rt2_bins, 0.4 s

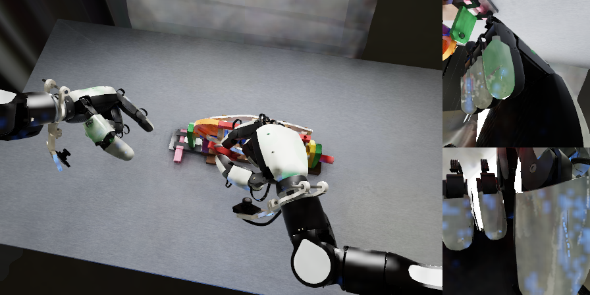R 389 49 187, 19 97 -16, -98 17 -14, 9, tips 39 90 66, 42 58 73, 24 77 -1, 40 74 -13, 55 71 -26. L 418 223 124, -23 -95 -23, 82 -6 -57, 85, tips 14 -128 84, 18 -19 93, 15 -74 14, 32 -73 3, 49 -72 -7. Camera 152 16 750, 40 6 -92, 14 -99 0

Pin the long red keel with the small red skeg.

0 127 154 138 153 106 147 255 128 128 128 128 128 128 128 128 128 128 128 128 128 128 128 112 102 136 60 206 130 48 129 131 128 128 126 128 128 128 128 128 128 128 128 128 128
